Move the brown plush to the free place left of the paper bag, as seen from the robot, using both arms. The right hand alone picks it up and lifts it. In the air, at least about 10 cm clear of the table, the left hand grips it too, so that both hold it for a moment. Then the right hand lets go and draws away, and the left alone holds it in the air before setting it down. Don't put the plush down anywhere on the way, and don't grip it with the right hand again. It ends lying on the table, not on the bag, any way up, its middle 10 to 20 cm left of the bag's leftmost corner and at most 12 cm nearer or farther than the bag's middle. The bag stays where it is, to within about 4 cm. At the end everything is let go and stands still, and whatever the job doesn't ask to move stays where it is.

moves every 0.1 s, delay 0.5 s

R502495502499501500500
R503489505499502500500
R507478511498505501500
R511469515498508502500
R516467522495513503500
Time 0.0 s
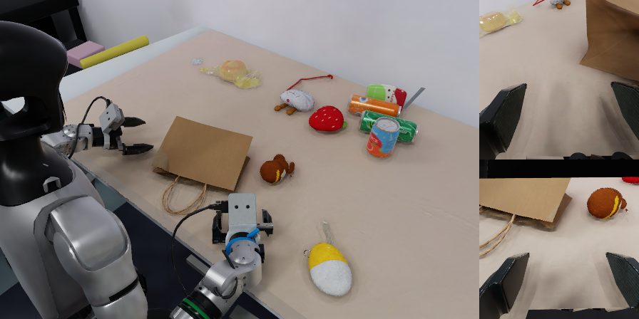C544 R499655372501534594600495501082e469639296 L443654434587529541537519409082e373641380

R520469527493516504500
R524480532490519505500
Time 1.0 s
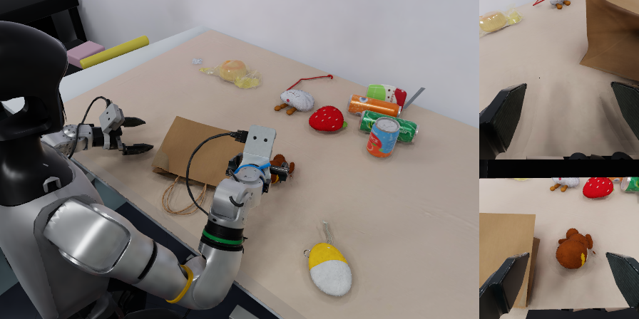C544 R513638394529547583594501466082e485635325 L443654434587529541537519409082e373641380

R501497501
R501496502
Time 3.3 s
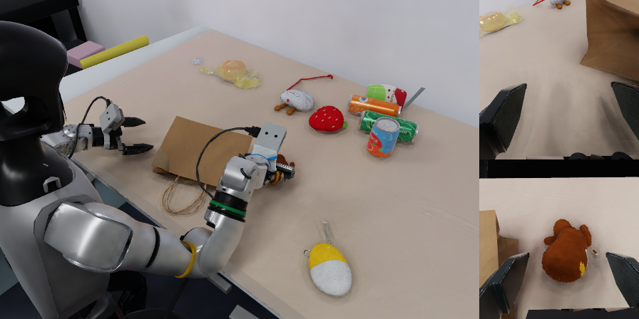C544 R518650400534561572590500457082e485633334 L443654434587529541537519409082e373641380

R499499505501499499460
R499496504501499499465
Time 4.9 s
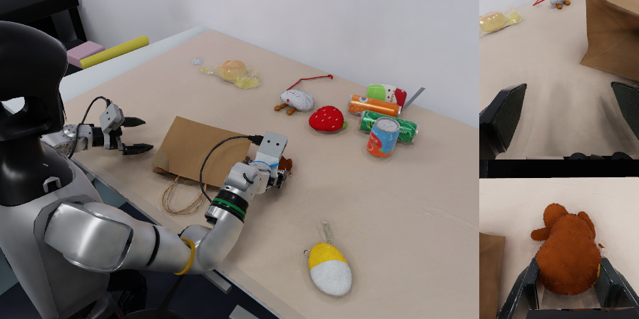C544 R520659404533562571590501457041e483633336 L443654434587529541537519409082e373641380

R499489502502496496490 L501495499499502500500
R498479501504493493504 L502488498498503499500
R496474500505490491500 L502483497497505498500
R495466498507486488500 L503476496496506498500
R492460498508483487500 L504472496495507498500
R488457499510480485500 L505466494493509497500
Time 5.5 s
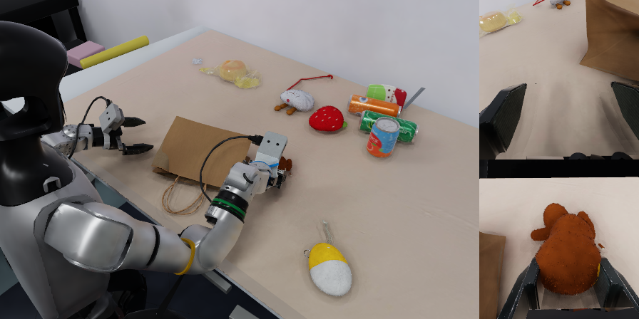C544 R520658404534562571590500457040e484633336 L443654434587529541537519409082e373641380

R484458499510479485500 L505463493492510497500
R481462498511478484500 L506464491491511497500
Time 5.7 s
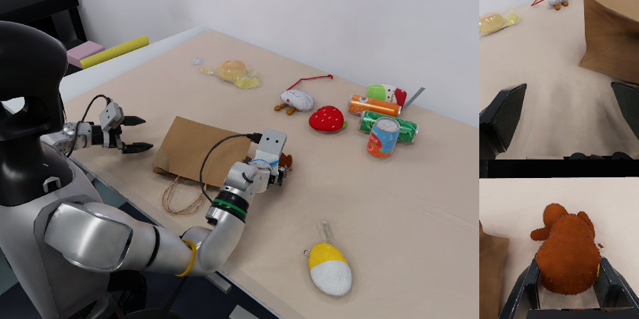C544 R520654403533558574592496462040e485633333 L443651433588529538534517408082e373640381

R480464498511478484500 L507466489491511497500
R479468497511478484500 L510470486491512497500
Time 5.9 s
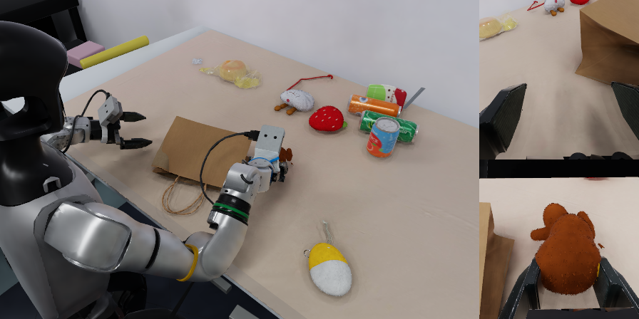C544 R520648402531553579595489470040e487631330 L444647432590529534530515406082e373639384

R478469496511479483500 L512472483491512497500
R477473495511479482500 L515477481490513497500
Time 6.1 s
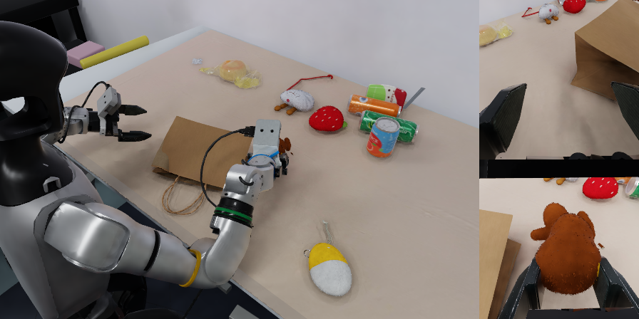C544 R518641402525546585597482482040e488630326 L445640431592529527525510404082e373637388

R477474496511479482500 L517480479489513497500
R476476497511479482500 L519484478488514497500
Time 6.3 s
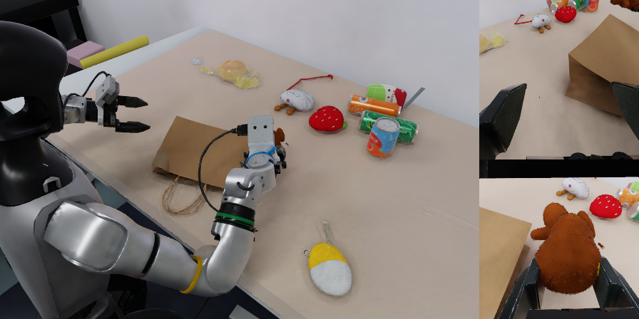C544 R514636401517540590596474494040e490629322 L447634430594528519519505402082e374635392

R476478497511480483500 L520487476488515498500
R476484498511481483500 L521488476488514498500
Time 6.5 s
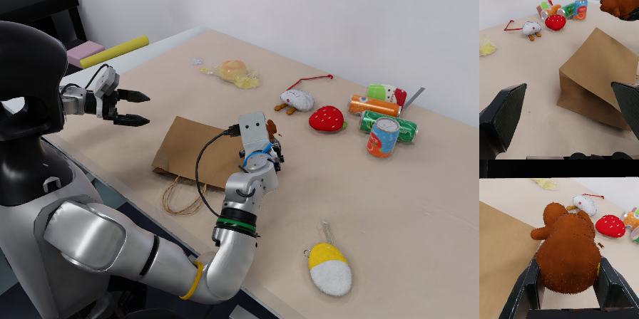C544 R510631401508533594594465504040e490628319 L449629427596527511511501401082e376633396

R475487499510481483500 L521488475489514498500
R475490500510481484500 L520488477489513498500
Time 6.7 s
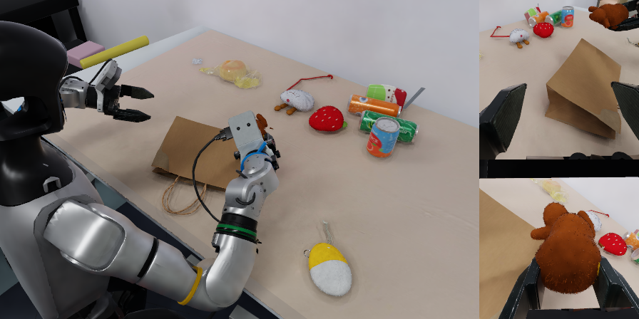C544 R506628400498528596588455514040e490628317 L452624423597525502503496400082e378632399

R475491500509482485500 L518490479490513498500
R479492500508484487500 L515492483491511499500
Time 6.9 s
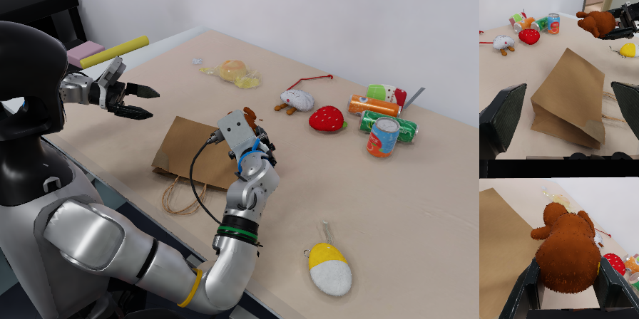C544 R501624400488522597581445522040e490628316 L456621418597522492494489401082e382631402

R482494500507487489500 L512493486493509499500
R488495500505491493500 L509494489495506499500
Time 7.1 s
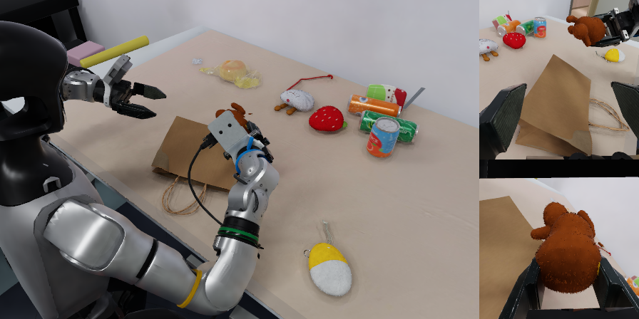C544 R498622400481519596574438527040e490628316 L459619415597521485488486402082e385631404

R492496500504494495500 L507495493496504499500
R498497500503497498500 L504497496497503500500
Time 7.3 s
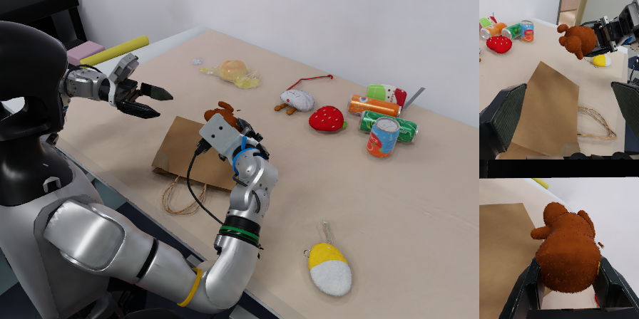C544 R492621400469515594562428532040e490628318 L463616410595518475478479405082e389630406

R500497500 L502497498
R502497500 L500498499
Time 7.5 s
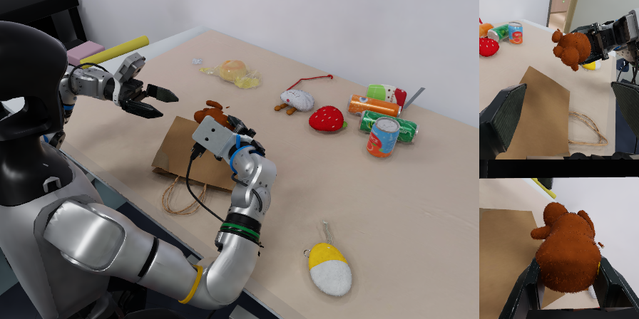C544 R489620400464515592555424534040e490628319 L465616408594516470474477406082e392630407

R502497500 L500497499
R502497500 L500497500
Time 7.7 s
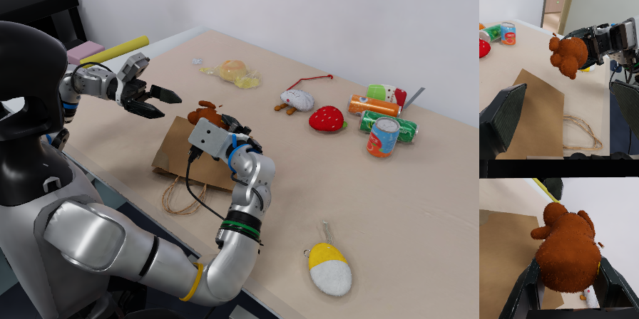C544 R487620400459514590550421535040e490628320 L466615406593515467471474408082e393630408

R502497500 L500497500
R502497500 L500497500
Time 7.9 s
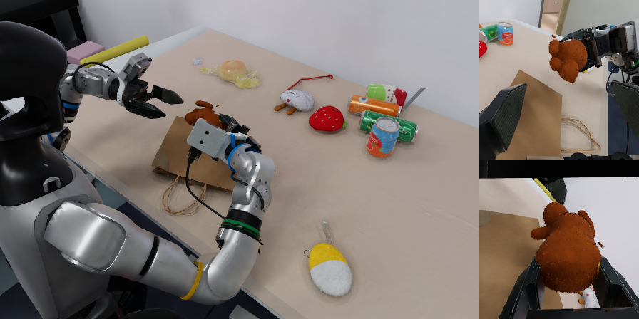C544 R486619400457514589548419535040e490628320 L467615406593515465470473408082e394630408

R502497500 L500497500
R502497500 L500497500
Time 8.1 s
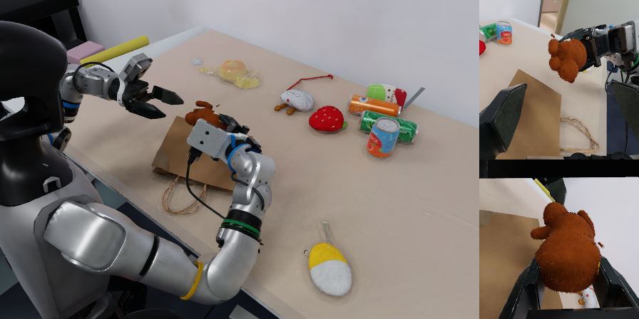C544 R486619400457514589548419535040e490628320 L467615405592515465470473409082e394630408

R501497500 L500498500
R501498500
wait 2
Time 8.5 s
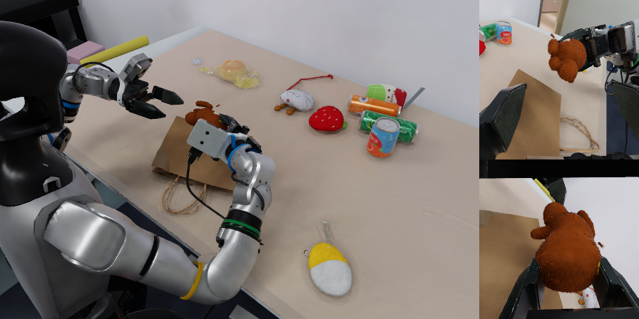C544 R486619401457514589548419535040e490628320 L467615405592515465470473409082e394630408

L505500499
L509500497500501498500
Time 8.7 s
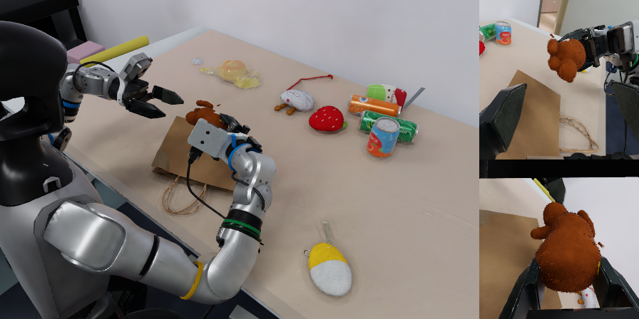C544 R486619401458513590548419535040e490628320 L467614405592515464469472409082e394630408

L519503493
L525505491500502497500
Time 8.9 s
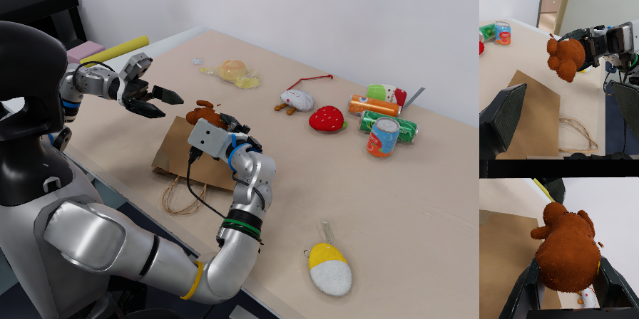C544 R487619401458513590548419535040e490628321 L467614405592515464469472409082e394629408

L529505490
L529505490
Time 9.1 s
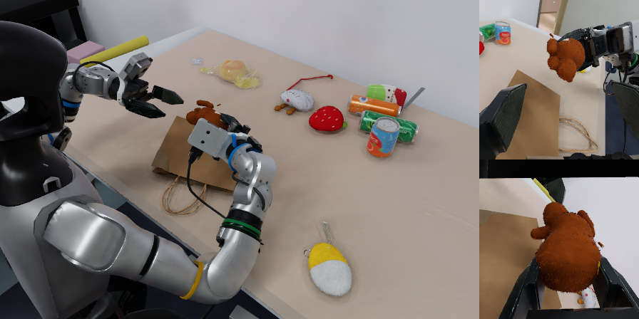C544 R487619401458513590548419535040e490628321 L467614405592515464469472409082e395630408

L527504490
L525504491
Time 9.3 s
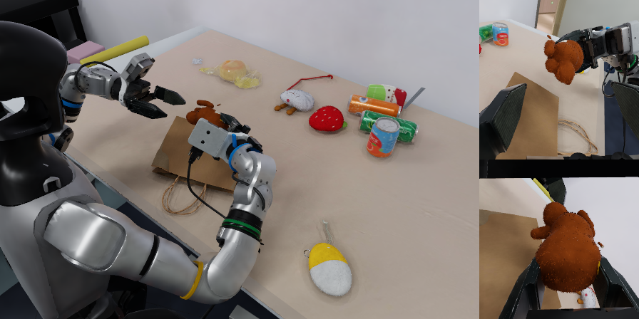C544 R487619401458513590548419535040e490628321 L469614404592513463468472410082e397630408

L519504494
L514503495
